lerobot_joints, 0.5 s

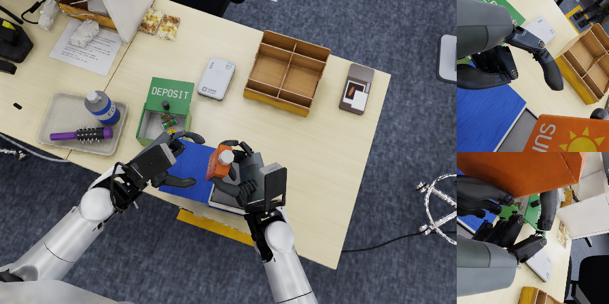R joints -11 12 33 -69 -14 8 -17, 355 55 220, -12 94 31, 99 13 0, 59, tips 22 88 51, 7 165 134, -22 86 78, -43 102 81, -63 119 75. L joints 1 9 -21 -104 -4 -6 8, 348 110 207, 12 -94 -31, -99 -13 0, 76, tips 20 -57 54, 17 -166 142, -18 -102 59, -38 -117 64, -56 -130 67. Camera 195 -10 851, 28 9 -96, 29 -96 0
{"right_j1.pos": -10.9, "right_j2.pos": 12.2, "right_j3.pos": 32.6, "right_j4.pos": -68.8, "right_j5.pos": -13.6, "right_j6.pos": 8.0, "right_j7.pos": -17.2, "right_grip.pos": 58, "right_thumb_x.pos": 21.6, "right_thumb_y.pos": 87.9, "right_thumb_z.pos": 51.0, "right_index_x.pos": 6.5, "right_index_y.pos": 165.1, "right_index_z.pos": 133.9, "right_middle_x.pos": -22.4, "right_middle_y.pos": 86.4, "right_middle_z.pos": 78.1, "right_ring_x.pos": -43.2, "right_ring_y.pos": 102.1, "right_ring_z.pos": 81.5, "right_little_x.pos": -62.8, "right_little_y.pos": 119.4, "right_little_z.pos": 75.3, "left_j1.pos": 1.5, "left_j2.pos": 8.6, "left_j3.pos": -21.2, "left_j4.pos": -104.3, "left_j5.pos": -4.4, "left_j6.pos": -6.5, "left_j7.pos": 8.0, "left_grip.pos": 75, "left_thumb_x.pos": 19.5, "left_thumb_y.pos": -57.1, "left_thumb_z.pos": 54.3, "left_index_x.pos": 17.4, "left_index_y.pos": -165.9, "left_index_z.pos": 141.8, "left_middle_x.pos": -18.1, "left_middle_y.pos": -101.7, "left_middle_z.pos": 58.8, "left_ring_x.pos": -37.5, "left_ring_y.pos": -117.5, "left_ring_z.pos": 63.6, "left_little_x.pos": -55.5, "left_little_y.pos": -129.7, "left_little_z.pos": 67.3}

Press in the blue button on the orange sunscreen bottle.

{"right_j1.pos": -11.1, "right_j2.pos": 12.1, "right_j3.pos": 32.8, "right_j4.pos": -69.2, "right_j5.pos": -13.8, "right_j6.pos": 8.0, "right_j7.pos": -17.1, "right_grip.pos": 12, "right_thumb_x.pos": 21.5, "right_thumb_y.pos": 87.7, "right_thumb_z.pos": 51.1, "right_index_x.pos": 6.5, "right_index_y.pos": 165.1, "right_index_z.pos": 133.9, "right_middle_x.pos": -22.4, "right_middle_y.pos": 86.4, "right_middle_z.pos": 78.1, "right_ring_x.pos": -43.2, "right_ring_y.pos": 102.1, "right_ring_z.pos": 81.5, "right_little_x.pos": -62.8, "right_little_y.pos": 119.4, "right_little_z.pos": 75.3, "left_j1.pos": 1.2, "left_j2.pos": 8.3, "left_j3.pos": -21.5, "left_j4.pos": -103.9, "left_j5.pos": -4.8, "left_j6.pos": -6.4, "left_j7.pos": 8.1, "left_grip.pos": 83, "left_thumb_x.pos": 19.6, "left_thumb_y.pos": -57.1, "left_thumb_z.pos": 54.5, "left_index_x.pos": 17.3, "left_index_y.pos": -165.4, "left_index_z.pos": 141.9, "left_middle_x.pos": -18.1, "left_middle_y.pos": -101.7, "left_middle_z.pos": 58.8, "left_ring_x.pos": -37.5, "left_ring_y.pos": -117.5, "left_ring_z.pos": 63.6, "left_little_x.pos": -55.5, "left_little_y.pos": -129.7, "left_little_z.pos": 67.3}
